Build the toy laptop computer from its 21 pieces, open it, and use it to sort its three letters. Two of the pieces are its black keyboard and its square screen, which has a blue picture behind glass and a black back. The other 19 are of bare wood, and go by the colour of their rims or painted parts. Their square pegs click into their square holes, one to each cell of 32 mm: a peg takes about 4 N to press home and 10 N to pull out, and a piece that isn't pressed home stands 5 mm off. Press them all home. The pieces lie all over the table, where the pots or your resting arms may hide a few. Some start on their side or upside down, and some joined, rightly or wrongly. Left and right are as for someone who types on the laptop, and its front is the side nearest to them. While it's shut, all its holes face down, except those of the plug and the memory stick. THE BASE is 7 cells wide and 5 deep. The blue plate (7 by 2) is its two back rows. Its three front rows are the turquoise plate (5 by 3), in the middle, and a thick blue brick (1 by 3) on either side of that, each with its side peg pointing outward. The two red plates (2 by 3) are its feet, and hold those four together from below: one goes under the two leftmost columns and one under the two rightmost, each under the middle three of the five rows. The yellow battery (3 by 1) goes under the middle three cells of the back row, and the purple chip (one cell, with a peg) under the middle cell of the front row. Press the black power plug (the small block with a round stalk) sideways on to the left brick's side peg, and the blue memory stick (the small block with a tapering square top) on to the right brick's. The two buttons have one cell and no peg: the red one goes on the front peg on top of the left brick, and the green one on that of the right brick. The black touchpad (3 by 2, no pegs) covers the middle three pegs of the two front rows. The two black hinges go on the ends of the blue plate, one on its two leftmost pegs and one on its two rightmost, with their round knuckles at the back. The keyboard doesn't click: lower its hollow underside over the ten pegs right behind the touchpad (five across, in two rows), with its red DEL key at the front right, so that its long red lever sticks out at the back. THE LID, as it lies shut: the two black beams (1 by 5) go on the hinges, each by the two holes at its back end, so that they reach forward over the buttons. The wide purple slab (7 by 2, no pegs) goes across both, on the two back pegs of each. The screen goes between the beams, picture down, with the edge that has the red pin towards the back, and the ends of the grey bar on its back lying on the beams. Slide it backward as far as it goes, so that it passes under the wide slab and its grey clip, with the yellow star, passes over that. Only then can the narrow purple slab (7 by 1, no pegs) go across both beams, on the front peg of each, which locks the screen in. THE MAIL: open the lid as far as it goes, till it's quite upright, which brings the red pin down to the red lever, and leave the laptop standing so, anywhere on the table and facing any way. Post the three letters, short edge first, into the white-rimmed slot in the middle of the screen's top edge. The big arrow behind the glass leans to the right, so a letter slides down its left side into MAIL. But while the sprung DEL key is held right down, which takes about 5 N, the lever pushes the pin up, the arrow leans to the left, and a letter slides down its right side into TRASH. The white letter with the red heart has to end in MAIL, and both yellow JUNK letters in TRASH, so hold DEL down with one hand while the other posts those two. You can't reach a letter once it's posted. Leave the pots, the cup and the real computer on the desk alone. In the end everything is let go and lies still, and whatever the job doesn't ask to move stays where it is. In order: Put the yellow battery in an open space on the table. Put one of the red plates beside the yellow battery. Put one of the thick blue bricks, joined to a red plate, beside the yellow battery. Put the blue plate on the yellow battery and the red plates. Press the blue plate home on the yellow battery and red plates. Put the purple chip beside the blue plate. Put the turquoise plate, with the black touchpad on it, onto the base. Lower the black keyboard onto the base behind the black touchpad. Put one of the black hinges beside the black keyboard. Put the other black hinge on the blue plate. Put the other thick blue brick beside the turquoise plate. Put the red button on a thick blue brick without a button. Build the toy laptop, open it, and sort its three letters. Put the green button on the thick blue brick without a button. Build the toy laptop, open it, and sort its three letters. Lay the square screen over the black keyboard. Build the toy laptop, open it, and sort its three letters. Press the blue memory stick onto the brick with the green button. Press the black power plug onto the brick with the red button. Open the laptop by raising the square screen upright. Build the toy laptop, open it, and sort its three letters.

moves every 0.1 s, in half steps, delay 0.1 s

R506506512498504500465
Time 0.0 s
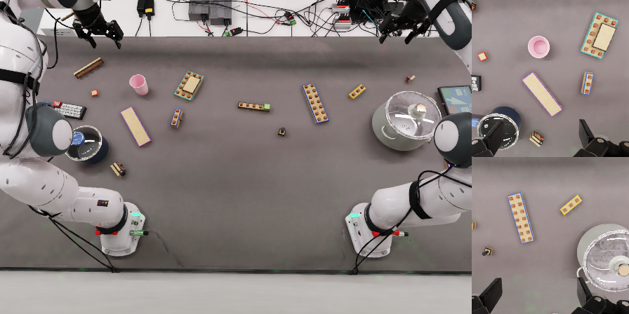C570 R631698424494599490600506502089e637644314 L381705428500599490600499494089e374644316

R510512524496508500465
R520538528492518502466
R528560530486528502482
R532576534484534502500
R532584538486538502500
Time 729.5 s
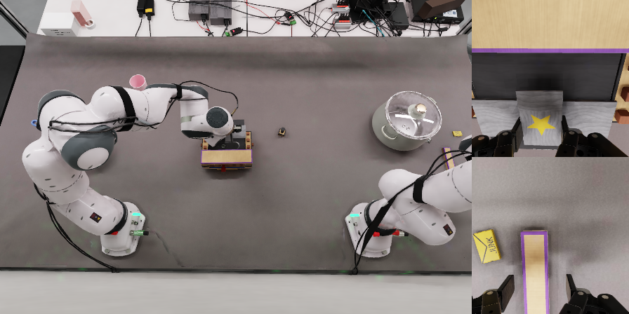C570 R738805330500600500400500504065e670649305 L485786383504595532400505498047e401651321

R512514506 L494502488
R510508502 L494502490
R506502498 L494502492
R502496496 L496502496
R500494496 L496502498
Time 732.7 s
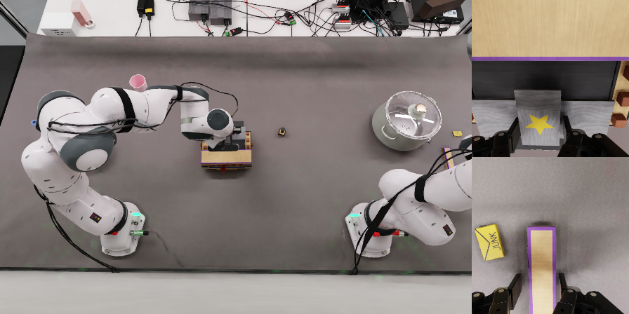C570 R741807331500600500400500503034e673651307 L483787382501595532400502497064e401651320

R494496498500500500467 L512498500
R494496498500500500469 L516498498500502494500
R494496498500500500469 L516498498500502494500
R494496498500500500469 L516498496500502494500
R494496498 L516498496500502494500
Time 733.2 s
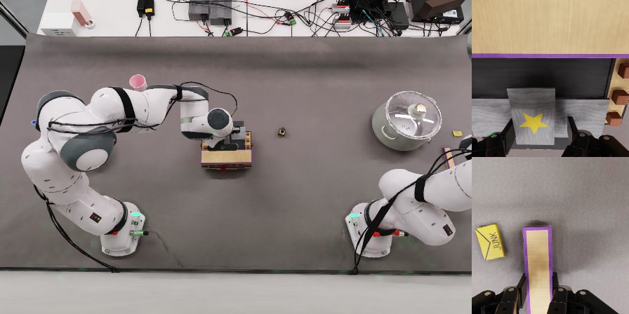C570 R741807331500600500400500503032e672651306 L483787382500595532400501497064e401651320

R494498498 L516498496500502494500
R496498498 L516498496500502494500
L516498496500502494500
L516498496500502494500
L516498496500502494500
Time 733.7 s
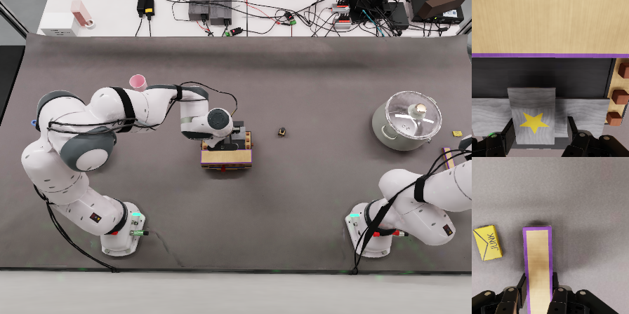C570 R740806331500600500400500503032e671650306 L483787382501595532400502497064e401651320

R510480504502500496490 L524494516500502494500
R520460510504500492490 L532488536498500492500
R518446510504500494490 L528488550494500496500
R512440506 L520494558490500498500
R496452496500500500490 L504508554486502504500
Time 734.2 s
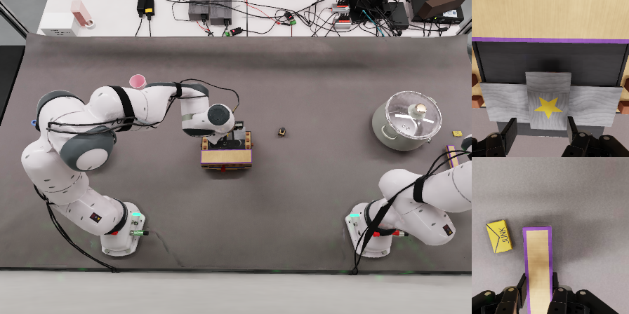C570 R742800333503600502400503503032e669649304 L487782387505595532400507497064e401651321

R486466488496500506490 L492520544484504508500
R482484484494500506490 L488526524484504510500
R486494482492500506490 L486526510486504510500
R492500484492500504490 L492524500488504508500
R496502488494500504490 L498518496492504506500
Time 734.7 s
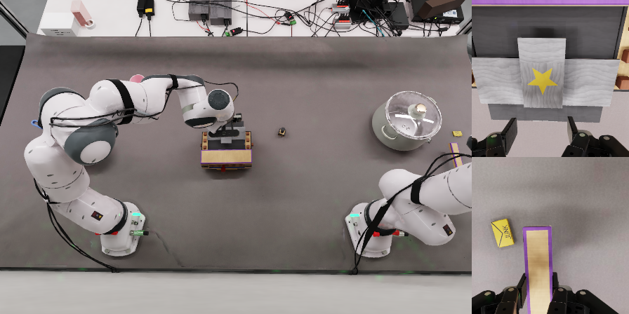C570 R740796332501600502400501503032e664646301 L485783393502596527400503497064e400653325

R500502490 L500516498492504506460
R500500492 L502514498494504504460
R502500492 L502514500494502504462
R502500492 L502514500494502504480
R502500492 L500514500494502504500
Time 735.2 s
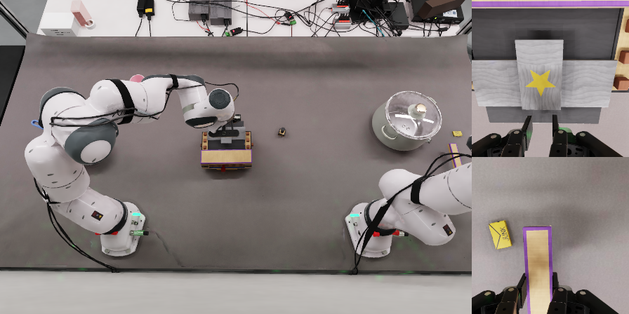C570 R740796332500600502400500502032e664646301 L485783392501597526400502497024e400653325

R502500492 L500514500494502504500
R502500492 L502516500494502502500
R504500494 L502516500494502502500
R504500498 L502516500494502502500
R504498502 L502516500494502502500
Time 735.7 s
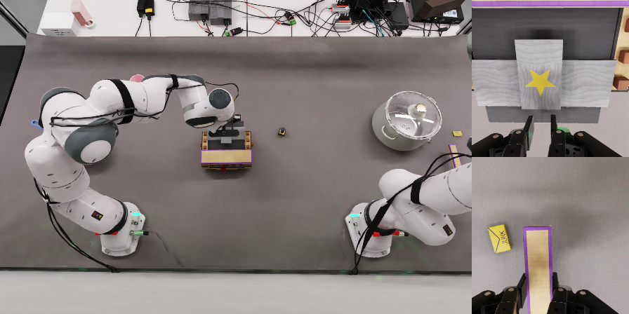C570 R739797331499600501400499502032e664646301 L485783392501597526400502497024e400653325

R504498504 L502516500494502502500
R504498506 L502514500494502502500
R504498506 L502510502
R504498506 L502504502
R504498506 L498502490
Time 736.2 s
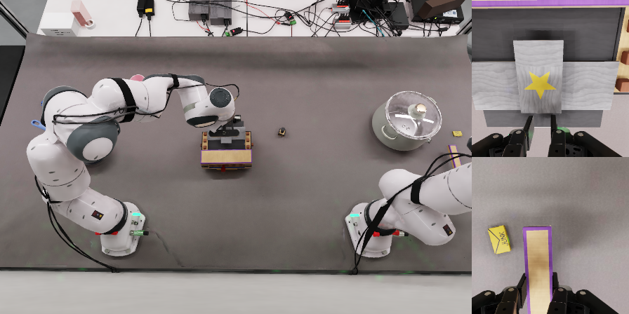C570 R739797331499600501400499502032e664646301 L485785393501597524400501498024e401654327

R504498506 L494502480500502504500
R504498506 L492502474
R504498504 L490500470
R504500502 L490500468
L488500466
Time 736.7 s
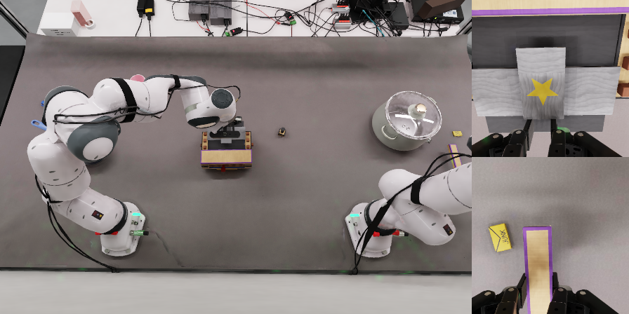C570 R740796331500600500400500503032e664646301 L486786390500597523400500499024e401654327

L486500462
L486498456
L484498452
L484496450
L482494450
